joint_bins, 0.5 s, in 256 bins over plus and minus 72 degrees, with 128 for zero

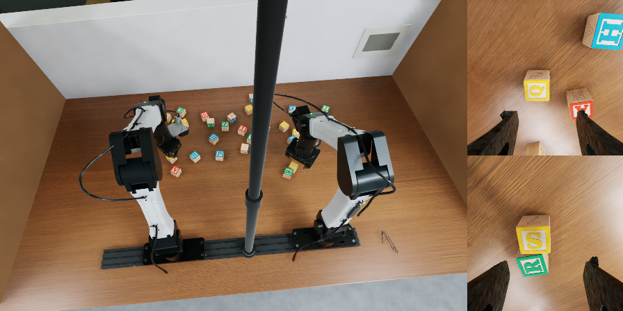R joints 7 95 58 -53 -1 46, 272 -214 72, 0 1 -100, -64 -77 0, 53. L joints 3 112 82 -60 0 47, 361 269 79, 0 0 -100, -69 -72 0, 53. Camera -172 47 920, 51 -2 -86, -8 -100 -2

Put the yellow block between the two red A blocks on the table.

128 128 128 128 128 128 132 128 128 128 128 128 128 133
